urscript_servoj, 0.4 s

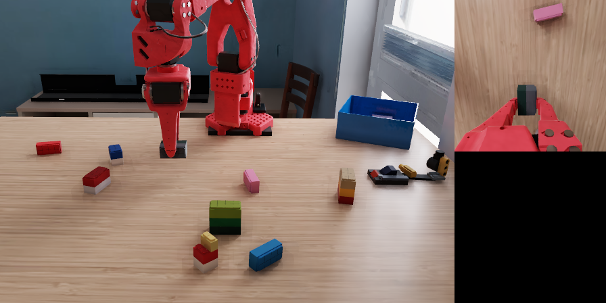R joints 27 -1 15 76 30, 173 -84 48, -1 1 -100, 100 0 -1, 19. Camera 652 -14 245, -92 -1 -40, -1 100 0
servoj([0.4659, -0.0095, 0.2696, 1.3207, 0.5177])
rq_move(212)

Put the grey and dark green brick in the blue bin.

servoj([0.4585, -0.0243, 0.2465, 1.3402, 0.5190])
rq_move(224)
